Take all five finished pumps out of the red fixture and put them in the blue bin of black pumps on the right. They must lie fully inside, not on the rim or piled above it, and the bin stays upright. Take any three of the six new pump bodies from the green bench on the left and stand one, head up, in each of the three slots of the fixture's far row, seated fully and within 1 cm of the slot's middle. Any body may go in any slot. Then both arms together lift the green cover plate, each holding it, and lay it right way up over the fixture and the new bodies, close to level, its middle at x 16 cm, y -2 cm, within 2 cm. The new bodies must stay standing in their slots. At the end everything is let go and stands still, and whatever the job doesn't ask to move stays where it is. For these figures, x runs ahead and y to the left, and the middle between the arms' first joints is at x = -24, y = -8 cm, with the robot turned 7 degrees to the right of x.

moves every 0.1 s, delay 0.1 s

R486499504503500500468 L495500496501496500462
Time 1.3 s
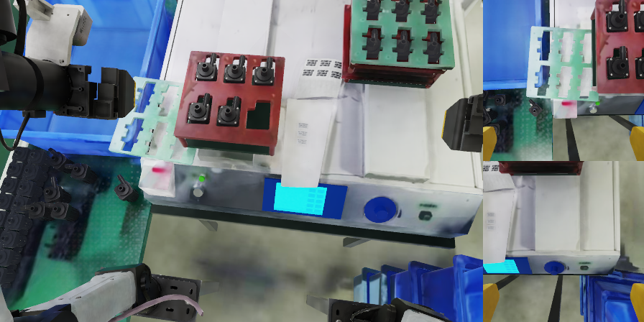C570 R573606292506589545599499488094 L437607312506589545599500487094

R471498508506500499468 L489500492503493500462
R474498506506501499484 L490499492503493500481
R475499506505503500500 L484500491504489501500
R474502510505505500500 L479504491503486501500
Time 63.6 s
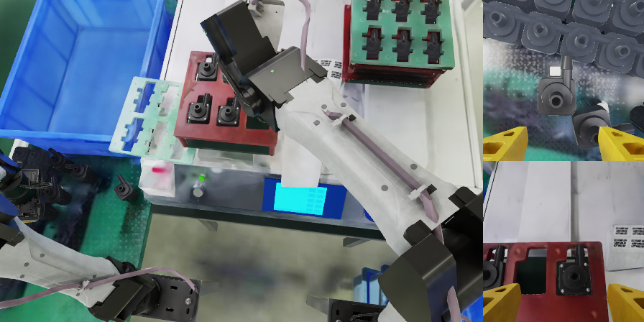C570 R497630341504569572599506488061 L364694290465594496488500599049

R508531502495501493500 L497505495
R508529501496501493500 L496503496
R508528501496501493500 L496501496
R509527500495501493500 L495499497
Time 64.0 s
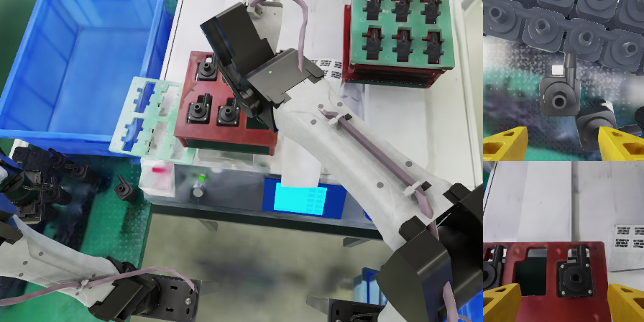C570 R497632342504569572599506489061 L364695289466594495488501599049

R509526500495501493500 L495499497
R509526500495501493500 L495499497
R509526500495501493500 L495499497
R509526500495501493500 L495499497
R508526500496501493500 L496499498
R507523499496501494500 L497499499
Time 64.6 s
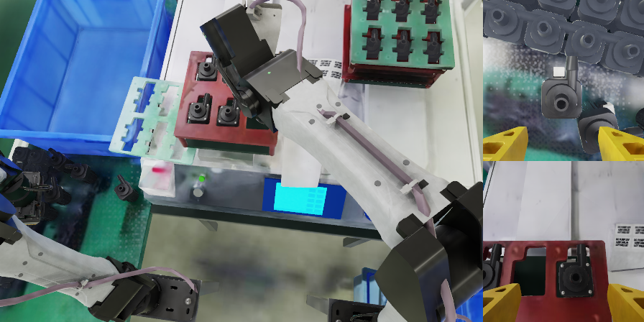C570 R497634342505570571599505489061 L364695289466594495488501599049

R506514500498501496500 L498499500
R505505501 L498499500
R505504500 L498499500
R505504501 L498499500
R505504501 L498499500
R505504500 L498499500
R505504501 L498499500
R505504501 L498499500
R505504501 L498499500
R505504501 L498499500
R505504501 L498499500
R504504500 L498499500
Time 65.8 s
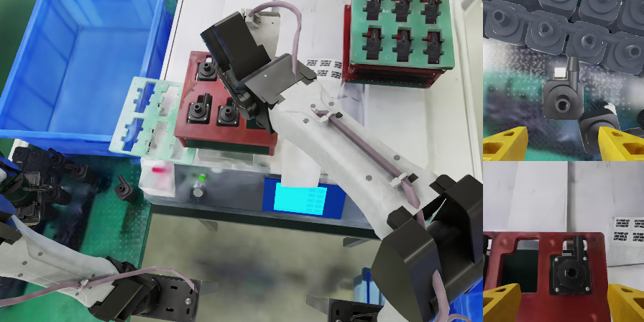C570 R498637341507572569599502489061 L364695289466594495488501599049

R503503501 L498499500
R502502501
R502501501
R502501501
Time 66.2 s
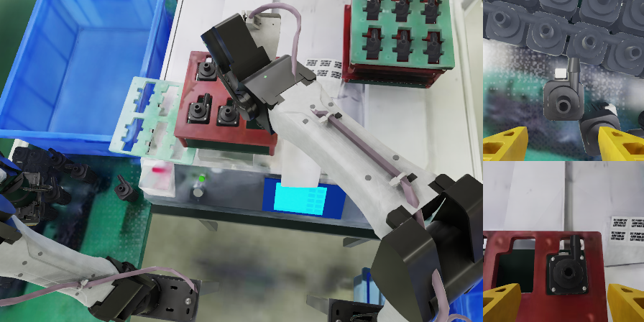C570 R498638341508572569599500488061 L363695288465594494488502599049

R503508504500502499491 L496505501
R504515506500504499491 L492511501
R505521508499505499495 L490514502
R506524508499505500500 L487513503501500501500
R506521508500505501500 L484509507503501503500
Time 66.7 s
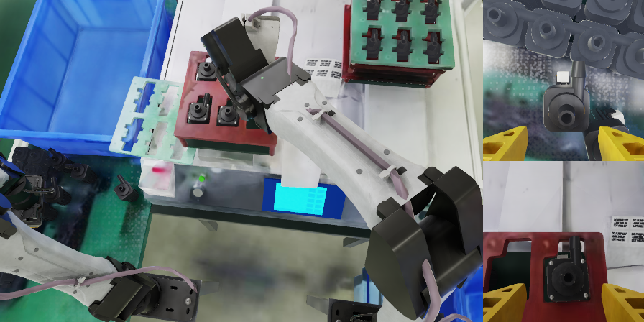C570 R498642343510572569599499487053 L362700288466594493487502599049

R505518507500504501500 L484507508503501503500
R504513505500503501500 L489504507
R503510503 L495504505
R503507502 L498503503501500500500
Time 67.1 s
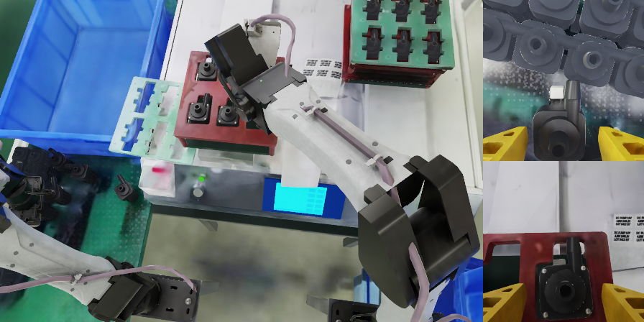C570 R499647345511571569599499485053 L358703289464593495488501599049

R502506502 L500504501500500499500
R502507503 L502506499
R502507502 L502506499500500498500
R503507502 L503506498
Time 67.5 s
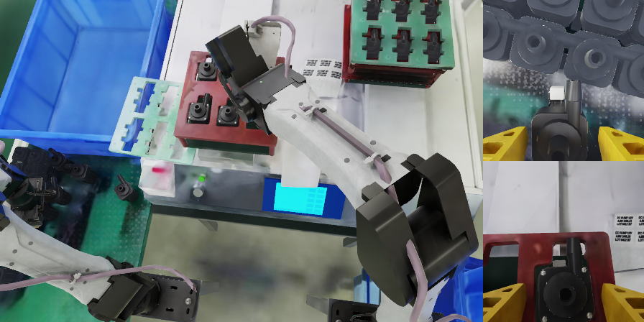C570 R499648346511571569599499485053 L359705289464593494488501599049

R503505502 L502504498
R502504501 L502502499
R502504501 L503502500
R501504501 L503502500
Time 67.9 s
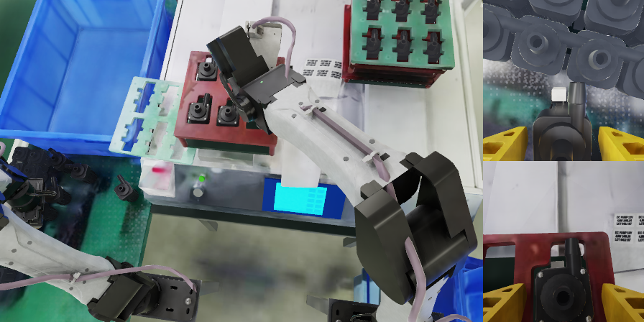C570 R500649346512571569599499484053 L358706288464593494488502599049

R501504501 L503502500
R501504501 L503502500
R501503501 L503502500
R501503501 L503502500
R501503500 L503502500
R501503500 L503502500
R501503500 L503502500
R501503500 L503502500
R501503500 L503501500
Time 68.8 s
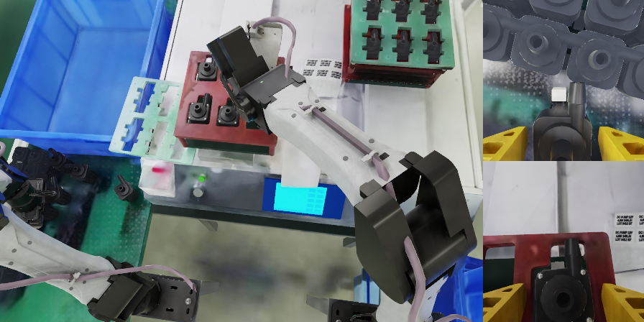C570 R500649346512571569599500483053 L359706288464593494488502599049

R501503500 L503501500
R501503500 L503501500
R501503499 L502501500
R501503499 L502501500
R500502499 L502501500
R500503499 L502501500
R500502499 L502501500
R501502499 L502501499
R500502499 L502501499
R500502499
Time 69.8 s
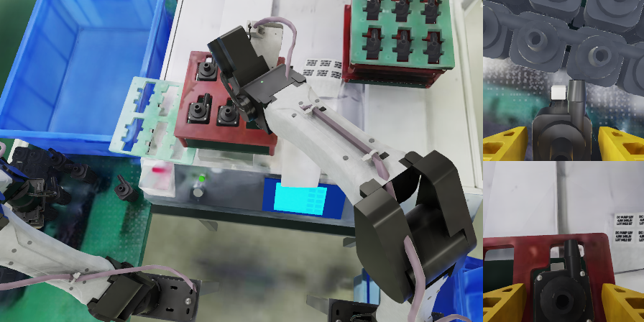C570 R500649346512571569599500483053 L359706288465594494488501599049

R500502499
R500502499
R500502499499500499460 L500499500500500500460
R501502499499500499460 L500499500500500500460
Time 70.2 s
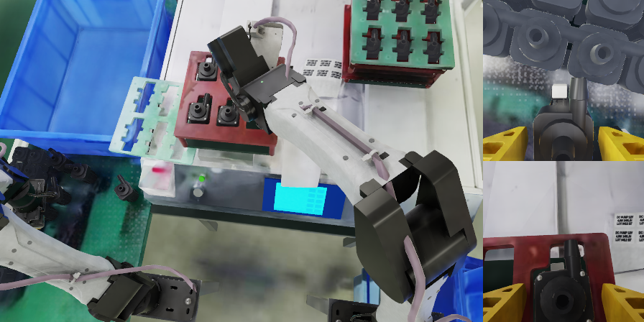C570 R500649346512571569598500483047 L359706288466594494488501599044

R500502499499500500460 L500499500500500500461
R500502499499499499460 L500499500500500500461
R500502499499499499460 L500499500500500500461
R500502499 L499499501
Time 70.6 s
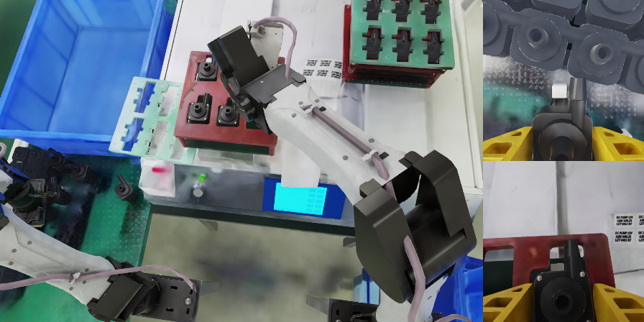C570 R500649346512571570598500483041 L359706288466594494488501599040

R500503499 L500499501
R499487501501500501490 L499499501
R498472503502500502490
R496461504504500503490
R497447505506500503490 L495486504501500502490
R498435504507500504490 L490472507503500504490
R497431504507500504490 L487457510504500505490
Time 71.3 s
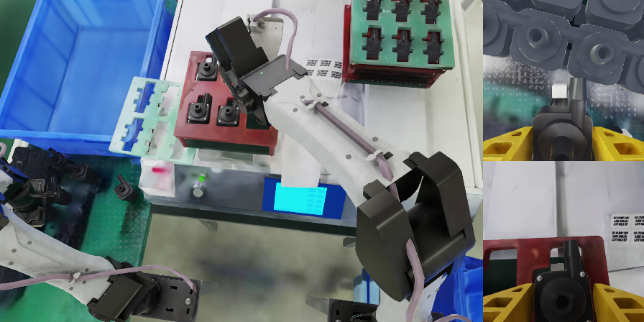C570 R500645346513573567599499483041 L360706288466594494488502599040

R497430504507500504490 L481443514505501507490
R497429496509500504490 L480432516506504509490
R497429487509500505490 L482427516506508510490
R501441478507500504490 L490429512505511509490
